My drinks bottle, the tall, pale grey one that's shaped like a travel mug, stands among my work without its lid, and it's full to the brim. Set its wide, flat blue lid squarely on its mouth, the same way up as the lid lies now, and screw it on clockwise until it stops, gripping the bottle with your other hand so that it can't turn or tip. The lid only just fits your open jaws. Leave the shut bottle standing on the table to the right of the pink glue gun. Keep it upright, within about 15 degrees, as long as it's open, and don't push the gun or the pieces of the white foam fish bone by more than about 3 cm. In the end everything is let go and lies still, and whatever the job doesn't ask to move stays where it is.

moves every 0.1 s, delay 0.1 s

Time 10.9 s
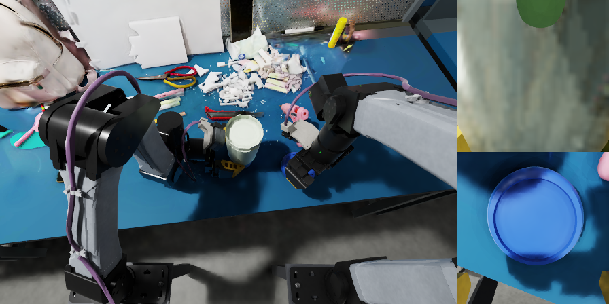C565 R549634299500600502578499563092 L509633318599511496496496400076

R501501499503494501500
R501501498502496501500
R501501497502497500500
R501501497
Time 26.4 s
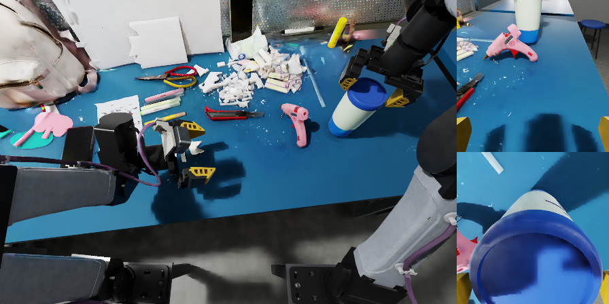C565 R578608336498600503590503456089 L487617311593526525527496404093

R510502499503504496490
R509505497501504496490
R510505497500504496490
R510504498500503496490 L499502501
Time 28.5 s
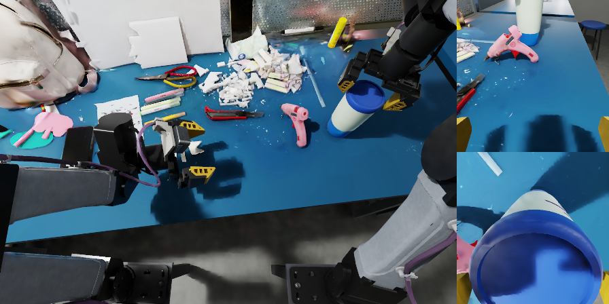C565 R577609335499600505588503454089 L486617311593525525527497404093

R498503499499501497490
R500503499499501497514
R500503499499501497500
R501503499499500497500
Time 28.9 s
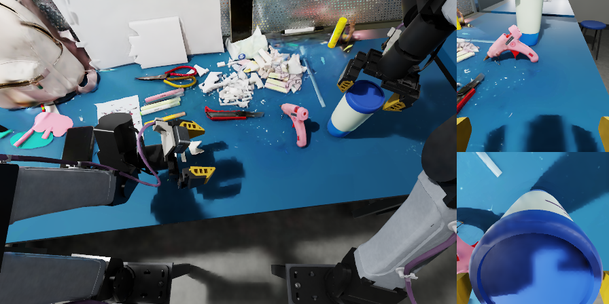C565 R577609336499600506588503452091 L486617311593525525527497404093

R502499499499500497500
R503496499499500497500
R503496499499500497500
R502492497498500497500
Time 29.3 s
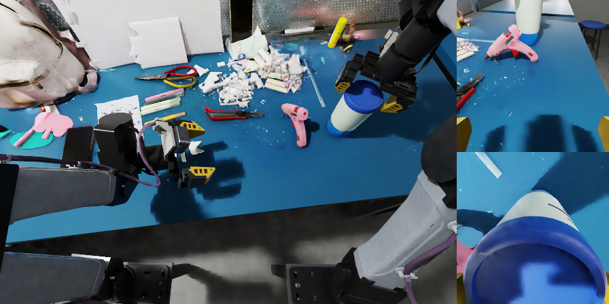C565 R577611336500600506588503452092 L486617311593525525527496404093

R502487495498500498500
R502478493
R501470491498499499500
R501463481500498497500
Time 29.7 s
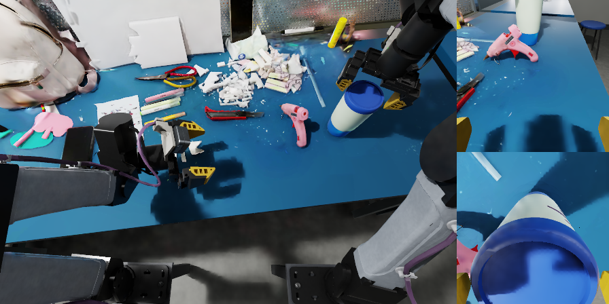C565 R578608336502600506588501452092 L486617311593525525527496404093

R500461471500497496500
R498462464500496496500
R497457461503495496500
R497462467503494497500
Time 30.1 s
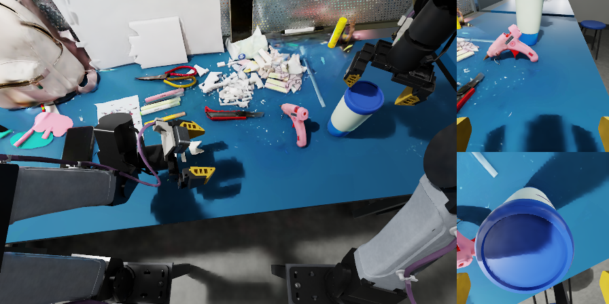C565 R578600333506600507588498452092 L486617311593525525527496404093

R497472473502495498500
R498483481500495499500
R498489484499496500500
R498489486499496500500
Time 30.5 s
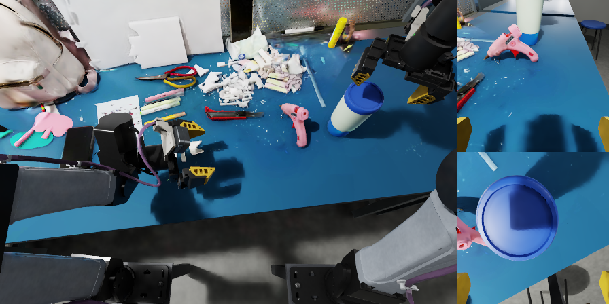C565 R578595328508599510589498454092 L486617311593525525527496404093

R497489486500497500500
R497489487500497500500
R497488487500497500500
R498487489
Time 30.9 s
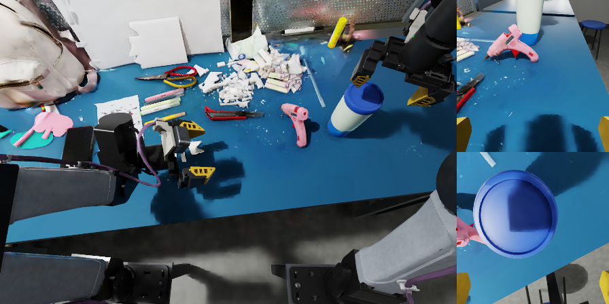C565 R578595327508599509589497455092 L486617311593525525527496404093

R498491492
R499496496
hold
R500502501
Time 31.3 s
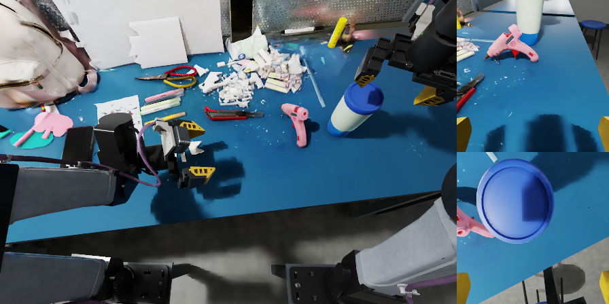C565 R577591325508599511590497457092 L486617311593525525527496404093

R500502502
R500502502
R500502502
R500502502
R500502502
R500502502
R500502502
R500502502
R500502502
R500502502
R500502502
R500502502
R500502501
R500501501
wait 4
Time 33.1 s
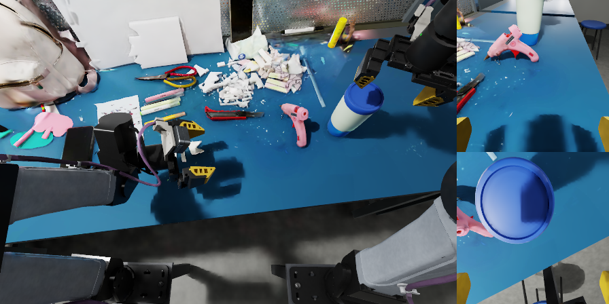C565 R577592325508599510590497457092 L486617311593525525527497404093

done
